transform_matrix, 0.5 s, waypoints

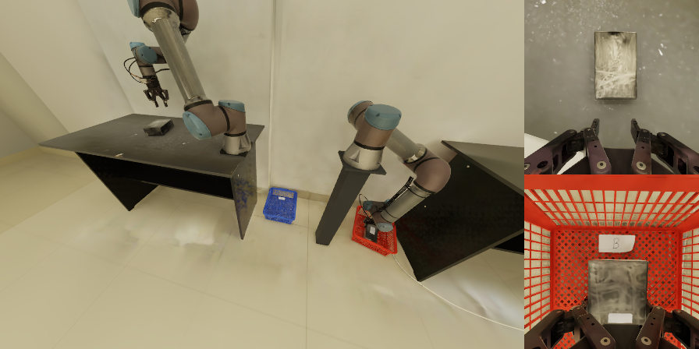R 162 -698 29, -1 1 -100, -35 -94 0, 78. L 242 923 856, 0 0 -100, -26 97 0, 55. Camera -665 20 1112, 76 17 -62, 21 -98 0
right matrix: 0.937 -0.351 -0.005 0.162 -0.351 -0.937 0.006 -0.698 -0.007 -0.004 -1.000 0.029; gripper: 0.078
left matrix: -0.965 -0.262 0.000 0.242 -0.262 0.965 -0.003 0.923 0.001 -0.003 -1.000 0.856; gripper: 0.055

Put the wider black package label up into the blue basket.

right matrix: 0.936 -0.351 -0.006 0.162 -0.351 -0.937 0.007 -0.698 -0.008 -0.005 -1.000 0.031; gripper: 0.088
left matrix: -0.965 -0.263 0.000 0.242 -0.263 0.965 -0.003 0.923 0.001 -0.003 -1.000 0.856
